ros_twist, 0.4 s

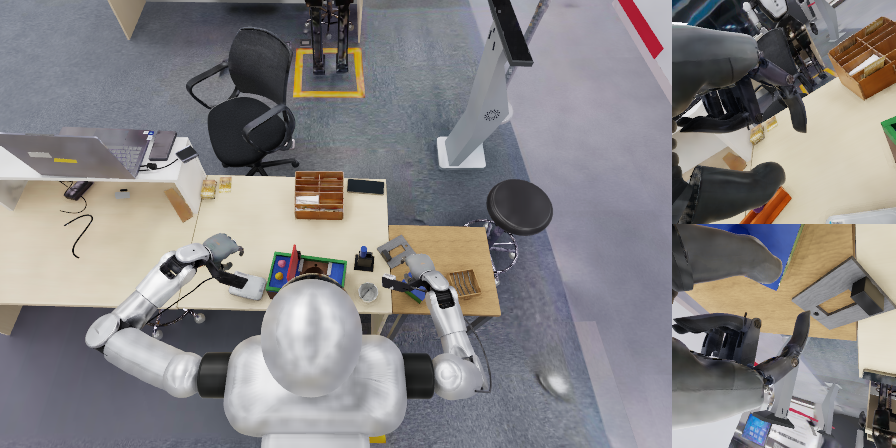R 411 -289 107, 12 7 -99, 97 22 14, 37, tips 47 120 108, 42 167 117, 15 109 55, -1 115 59, -24 114 57. L 390 293 235, 12 0 -99, -76 65 -9, 34, tips 42 -119 94, 44 -150 129, 17 -105 64, 1 -110 63, -23 -110 63. Camera -118 -38 1402, 48 0 -88, 1 -100 0

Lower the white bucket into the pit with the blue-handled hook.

right_twist: {linear: {x: 0.120, y: 0.262, z: 0.081}, angular: {x: 0.34, y: 0.07, z: 0.72}}
right_gripper: {position: 0.042}
right_thumb: {thumb_x: 0.000, thumb_y: 0.000, thumb_z: 0.000}
right_index: {index_x: 0.000, index_y: 0.000, index_z: 0.000}
right_middle: {middle_x: 0.000, middle_y: 0.000, middle_z: 0.000}
right_ring: {ring_x: 0.000, ring_y: 0.000, ring_z: 0.000}
right_little: {little_x: 0.000, little_y: 0.000, little_z: 0.000}
left_twist: {linear: {x: 0.000, y: 0.000, z: 0.000}, angular: {x: 0.00, y: 0.00, z: 0.00}}
left_gripper: {position: 0.041}
left_thumb: {thumb_x: 0.000, thumb_y: 0.000, thumb_z: 0.000}
left_index: {index_x: 0.000, index_y: 0.000, index_z: 0.000}
left_middle: {middle_x: 0.000, middle_y: 0.000, middle_z: 0.000}
left_ring: {ring_x: 0.000, ring_y: 0.000, ring_z: 0.000}
left_little: {little_x: 0.000, little_y: 0.000, little_z: 0.000}
